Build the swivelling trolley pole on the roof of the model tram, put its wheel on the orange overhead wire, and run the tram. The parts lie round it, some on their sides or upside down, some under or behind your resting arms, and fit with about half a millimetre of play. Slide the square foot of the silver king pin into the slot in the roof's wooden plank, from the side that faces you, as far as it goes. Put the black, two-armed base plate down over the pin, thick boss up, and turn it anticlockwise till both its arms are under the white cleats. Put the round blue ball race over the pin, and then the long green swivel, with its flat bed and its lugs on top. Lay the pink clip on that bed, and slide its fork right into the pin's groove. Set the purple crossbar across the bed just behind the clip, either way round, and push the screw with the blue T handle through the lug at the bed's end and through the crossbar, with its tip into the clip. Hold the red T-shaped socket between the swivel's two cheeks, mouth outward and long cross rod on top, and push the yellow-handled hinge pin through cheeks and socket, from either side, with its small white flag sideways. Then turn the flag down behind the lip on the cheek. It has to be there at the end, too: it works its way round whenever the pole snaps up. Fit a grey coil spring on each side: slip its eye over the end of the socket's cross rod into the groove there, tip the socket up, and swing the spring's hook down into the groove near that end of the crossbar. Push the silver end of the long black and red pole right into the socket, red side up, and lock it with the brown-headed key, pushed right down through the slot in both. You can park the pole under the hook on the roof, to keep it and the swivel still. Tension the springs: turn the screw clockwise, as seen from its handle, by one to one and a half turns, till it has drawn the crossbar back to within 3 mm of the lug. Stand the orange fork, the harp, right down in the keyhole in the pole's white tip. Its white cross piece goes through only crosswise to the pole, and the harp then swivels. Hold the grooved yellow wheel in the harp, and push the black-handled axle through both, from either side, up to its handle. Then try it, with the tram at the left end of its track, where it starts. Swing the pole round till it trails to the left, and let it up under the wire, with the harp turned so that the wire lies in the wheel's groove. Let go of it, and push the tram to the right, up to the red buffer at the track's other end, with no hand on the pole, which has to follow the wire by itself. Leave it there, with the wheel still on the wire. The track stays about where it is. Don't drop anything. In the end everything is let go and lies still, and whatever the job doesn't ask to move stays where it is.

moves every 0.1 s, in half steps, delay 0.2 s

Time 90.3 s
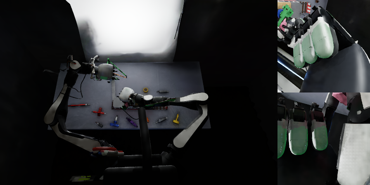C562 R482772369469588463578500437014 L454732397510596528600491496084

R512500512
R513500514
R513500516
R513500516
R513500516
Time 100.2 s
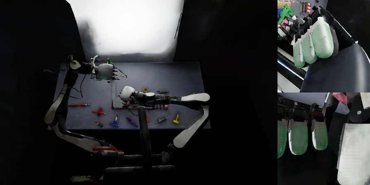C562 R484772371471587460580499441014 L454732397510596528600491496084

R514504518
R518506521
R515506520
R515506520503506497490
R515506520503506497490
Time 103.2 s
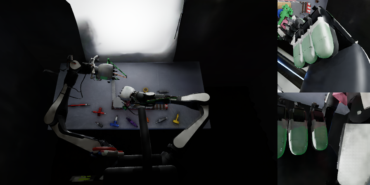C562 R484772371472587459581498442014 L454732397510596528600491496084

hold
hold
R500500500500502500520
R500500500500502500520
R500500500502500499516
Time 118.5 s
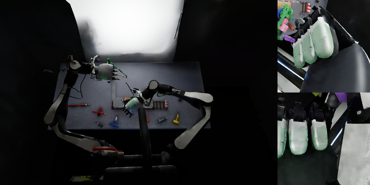C562 R489762360499600503569498573013 L454732397510596528600491496085

R492508501
R495502498
hold
hold
hold
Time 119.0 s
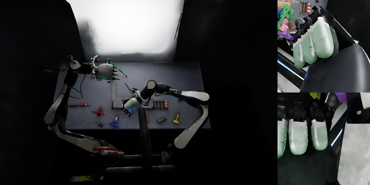C562 R488766362500600503569498573013 L454732397510596528600491496085

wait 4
R501508502
R501516502
R502520499
R502518499
R500516500
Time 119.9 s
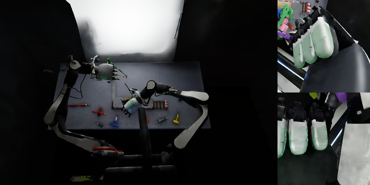C562 R488767362500600503568498573013 L454732397510596528600491496085

R498516501
R500514500
R500508500
hold
hold
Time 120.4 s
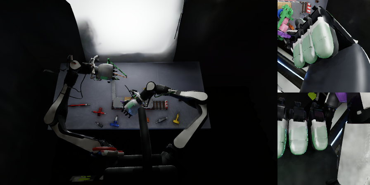C562 R488771361500600503568498573013 L454732397510596528600491496085

hold
R498504501
R500508500
R500510500
R500512500
R501512502
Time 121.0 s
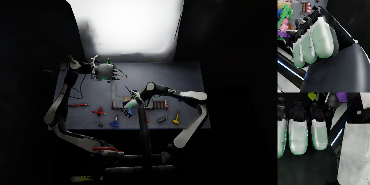C562 R488772362500600503568498573013 L454732397510596528600491496085

R501512502
R501506502
hold
hold
hold
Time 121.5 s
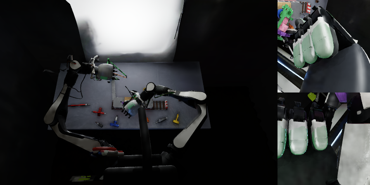C562 R488774362500600502568499573013 L454732397510596528600491496085

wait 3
R502502499497500499515
R502502499497500499515
R500502500500500500511
R500500500500500500507
R500498500500500500506
R500498500500500500505
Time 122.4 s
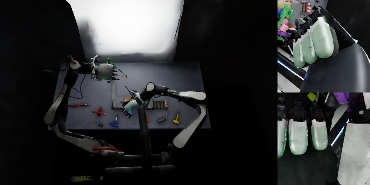C562 R488774362500600502569499573017 L454732397510596528600491496085

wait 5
R503476501 L502518484498502501500
R503452501 L504536468494504502500
R522430515504502509515 L504568437491506504500
R546424530505506517515 L504588418488508507500
R590456553505514522531 L501604402484508509500
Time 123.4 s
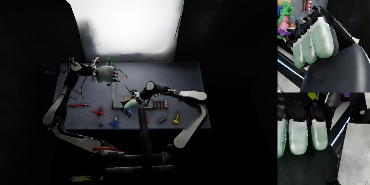C562 R488769362500600502568499573019 L455736394510596526599491495085

R617486570505518526527 L501606400484510509500
R636504574503522527540 L500606398484508509500
R639506580504524524532 L500606398484508509500
R620502566502522521535 L503608396482510510500
R599502553501518517525 L507608395481510511500
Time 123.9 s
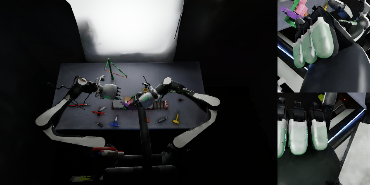C562 R506761373476597508572512569053 L458759373508598517599494486085

R568502536499512513522 L509608394481510511500
R545502524499508507515 L511608393482510508500
R523502512499504503510 L511592404483510507500
R508500503501500502507 L508578418485508506500
R502500499501500502505 L509552446490506502500
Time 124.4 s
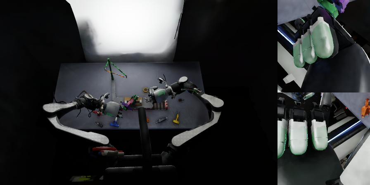C562 R524761384466593513577519561081 L458781354503600508598499480085

L509536461492504501500
L507518480
L504508489
L503502497
hold
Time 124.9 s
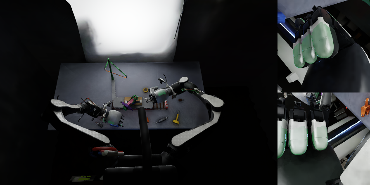C562 R524762383465593513577520561084 L460793342500600501597500476085

hold
L503506497499500498492
L502512495499500498492
L501516493498500501495
L499516494
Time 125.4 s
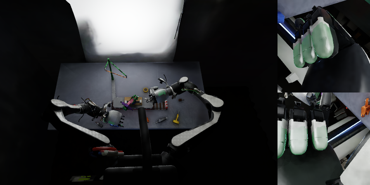C562 R524762383465593513577520561084 L460793341501600501597499476084

L502516495
L502518495
L501512497
L499512498
L500514500
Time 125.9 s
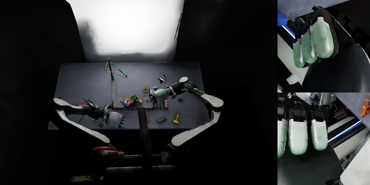C562 R524762383465593513577520561084 L461797340501600500597499476081

L500516500
L500516500
L500516500
L497518499
L500500500
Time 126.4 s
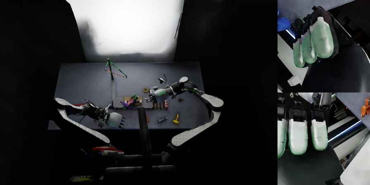C562 R524762383465593513577520561084 L461799340501600500597499476081

L500500500500500500500
L498500501
hold
hold
hold
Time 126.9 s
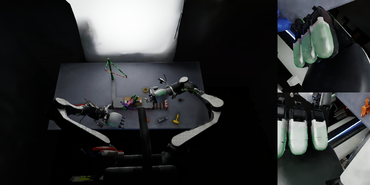C562 R524762383465593513577520561084 L461799340502600500597498476081

L498500501500500500487
L498500501500500500487
L500500500500500500491
L504500500
L506502499
L506502499
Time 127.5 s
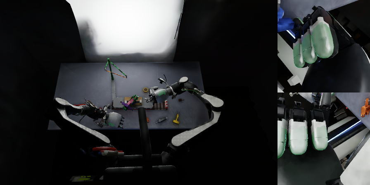C562 R524762383465593513577520561084 L460800340501600500597499477070

L506502499
L504502500500500500460
L504502500500500500460
L509500496501502497460
L509500496501502497460
L509500496499502498460
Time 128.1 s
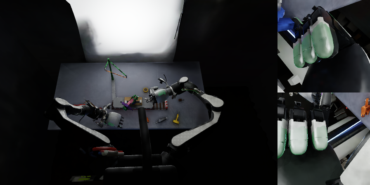C562 R524762383465593513577520561084 L459800340500600500597500477063

L507484497
L508468499
L504456500
L497454503
L493468505
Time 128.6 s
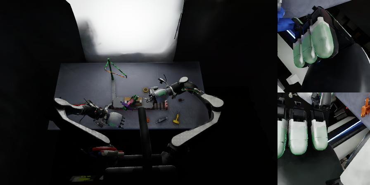C562 R524762383465593513577520561084 L461797339501600499597499476063

L495484504
L494494502
L496496502
L498496501
L498496501
